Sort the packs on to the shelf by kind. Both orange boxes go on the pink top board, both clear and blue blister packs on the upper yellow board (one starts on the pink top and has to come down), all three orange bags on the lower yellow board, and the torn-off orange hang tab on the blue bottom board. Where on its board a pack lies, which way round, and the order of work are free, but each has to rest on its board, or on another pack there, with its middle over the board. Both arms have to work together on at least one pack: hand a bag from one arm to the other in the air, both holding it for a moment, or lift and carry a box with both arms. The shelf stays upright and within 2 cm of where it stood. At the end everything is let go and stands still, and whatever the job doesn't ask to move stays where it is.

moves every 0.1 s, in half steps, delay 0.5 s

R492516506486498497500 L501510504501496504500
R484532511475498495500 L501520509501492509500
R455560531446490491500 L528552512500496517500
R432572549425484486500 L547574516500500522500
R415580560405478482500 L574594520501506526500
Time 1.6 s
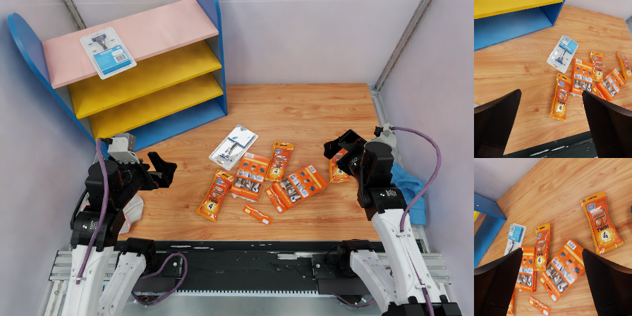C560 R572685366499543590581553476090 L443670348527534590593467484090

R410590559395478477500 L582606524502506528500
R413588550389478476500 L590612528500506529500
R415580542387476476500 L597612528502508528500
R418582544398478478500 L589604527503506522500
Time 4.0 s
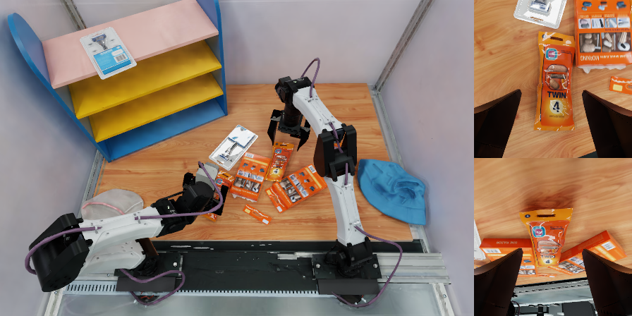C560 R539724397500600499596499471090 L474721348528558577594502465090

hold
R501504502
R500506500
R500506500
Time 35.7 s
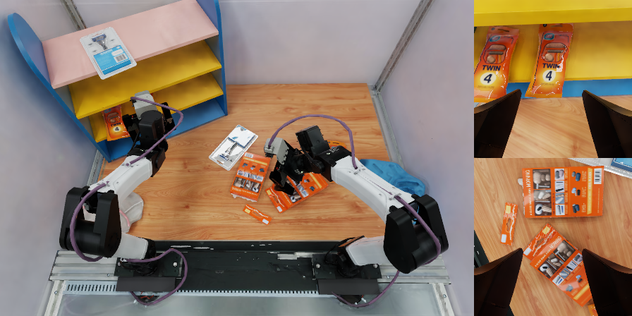C560 R528710355437575521534501594090 L424688399460525588591503541090

L466328479495490503500
L465338480492490506500
L466346497490490507500
L467350508490492507500
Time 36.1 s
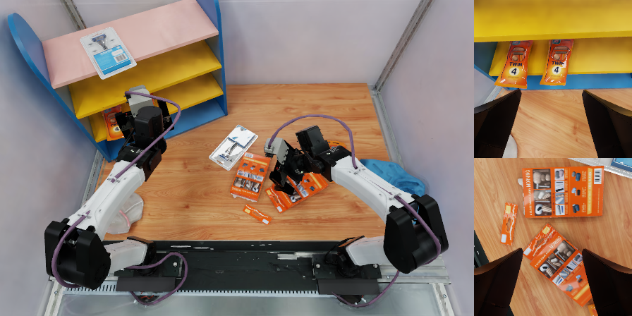C560 R528710355437575521534501594090 L425669390456525586590505544090

L461374549495492506500
L456402584496494505500
L452460600495498503500
L455502604494502502500
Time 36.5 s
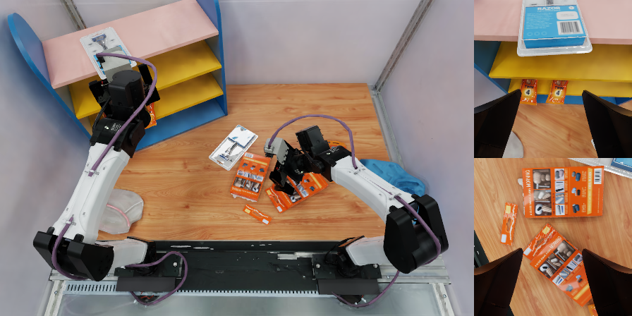C560 R528710355437575521534501594090 L421638391453520586588501548090

L465528573491504501500
L476514546497502502500
L491486516
L500468500508504502500
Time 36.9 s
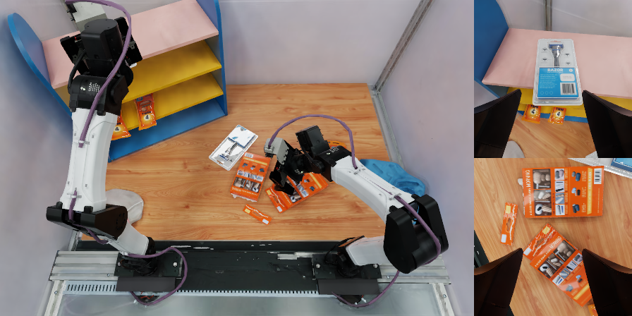C560 R528710355437575521534501594090 L414615401447516584584499553090

L502462492510502500500
L502462492510502500500
L500466493510502500500
L500468493507502500500
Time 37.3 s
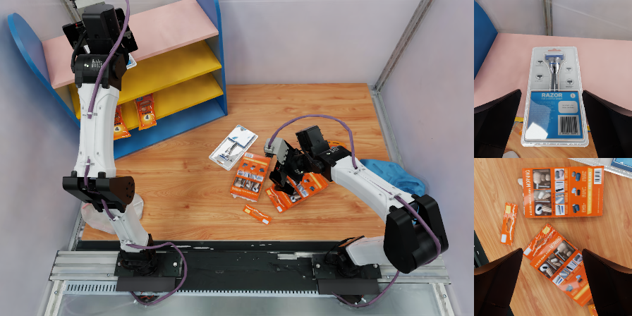C560 R528710355437575521534501594090 L408623416447522582584504554090

L500474493507500500500
L499480496
hold
L500506500
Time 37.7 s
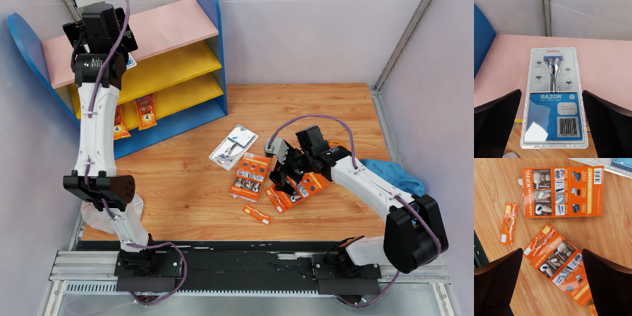C560 R528710355437575521534501594090 L408622415447521582585504553090

L500506500
L500506500
L500506500
L500506500
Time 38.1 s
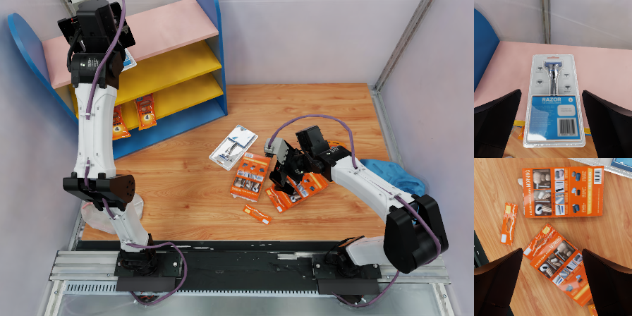C560 R528710355437575521534501594090 L408618415448518583585501553090

L500506500
L500506500
L500506500
L500506500
L500506500
L500504500
L502502499
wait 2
L504510499
